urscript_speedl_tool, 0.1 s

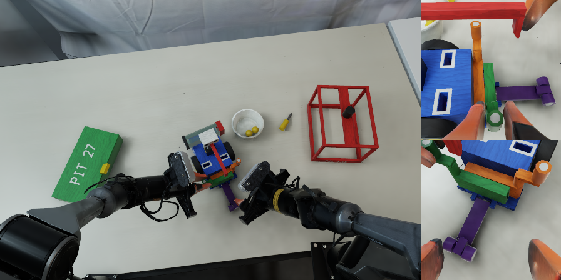R 66 794 191, -49 80 34, 67 9 74, 63. L -45 788 215, 76 59 26, 34 -2 -94, 12. Camera 867, -3 92 39, 100 4 0

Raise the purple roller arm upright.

speedl(in_tool([-0.064, -0.087, 0.006, -0.53, -0.35, 0.52]), a=5) # right
rq_move(90) # right
speedl(in_tool([0.000, 0.000, 0.000, 0.00, 0.00, 0.00]), a=5) # left
rq_move(238) # left
